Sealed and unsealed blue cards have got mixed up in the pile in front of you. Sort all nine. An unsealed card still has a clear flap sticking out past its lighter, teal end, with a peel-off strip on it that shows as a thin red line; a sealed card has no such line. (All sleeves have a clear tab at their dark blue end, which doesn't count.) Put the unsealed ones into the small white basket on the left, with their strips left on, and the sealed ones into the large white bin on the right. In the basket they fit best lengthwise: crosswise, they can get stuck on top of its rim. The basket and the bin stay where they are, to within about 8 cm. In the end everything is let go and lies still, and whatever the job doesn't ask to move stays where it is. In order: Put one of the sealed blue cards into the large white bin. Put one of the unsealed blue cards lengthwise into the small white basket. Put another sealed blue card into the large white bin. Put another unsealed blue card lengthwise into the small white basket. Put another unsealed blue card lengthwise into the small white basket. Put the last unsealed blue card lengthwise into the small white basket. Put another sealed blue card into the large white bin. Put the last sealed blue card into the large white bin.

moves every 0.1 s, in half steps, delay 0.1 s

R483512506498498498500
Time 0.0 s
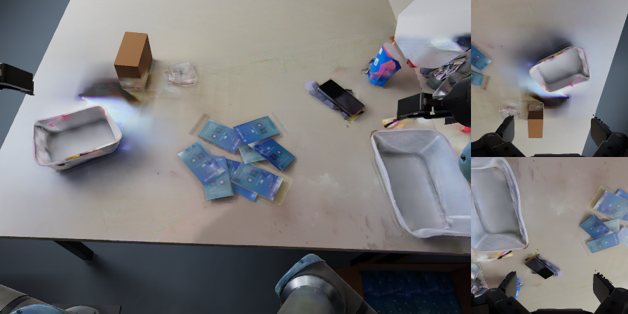C559 R592616342500589546400499503087 L407610345500587550400499502087

R467524510496494496500
R428554522491488495500
R405572529487484493500
R379590536485480492500
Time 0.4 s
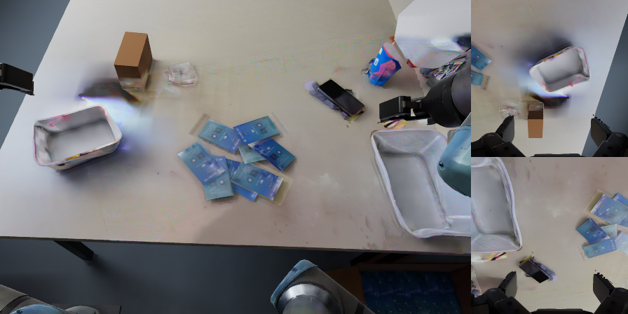C559 R583622344500590543400501498087 L407610345500587550400499502087

R377592536485480490500
R373594537485478490500
R374594539483478492500
R374594539483478494500
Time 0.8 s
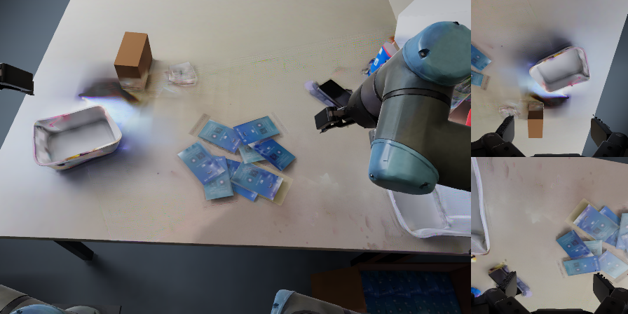C559 R560638351501594534401507484087 L407610345500587550400499502087

R376594538483480494500
R375592536485478492500
R374590539485478494500
R374590539485478494500
